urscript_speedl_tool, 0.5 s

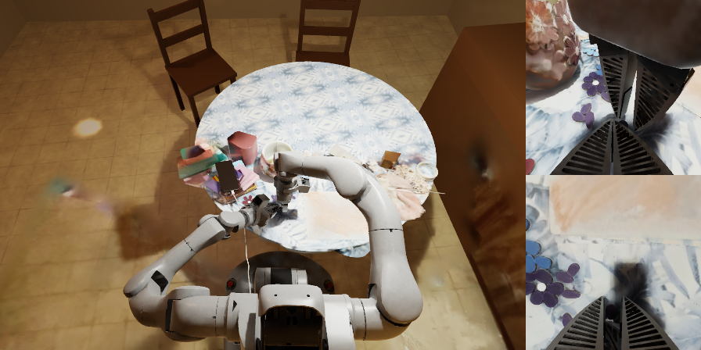R 60 1242 641, 0 100 -1, 3 -1 -100, 21. L 26 1244 643, 55 64 53, 69 0 -72, 0. Camera 1264, -2 84 55, 100 3 0

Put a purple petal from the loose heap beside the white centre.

speedl(in_tool([0.008, -0.006, -0.022, 0.00, 0.00, 0.05]), a=5) # right
rq_move(206) # right
speedl(in_tool([0.018, -0.002, -0.007, 0.00, 0.00, 0.00]), a=5) # left
rq_move(255) # left
